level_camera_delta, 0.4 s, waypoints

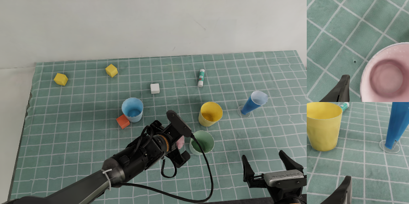R 333 594 101, -3 37 93, 98 -15 10, 100. L 62 620 157, 36 88 31, 65 0 -76, 99. Camera 694, 0 90 44, 100 0 0

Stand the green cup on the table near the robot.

L539430484500541500501
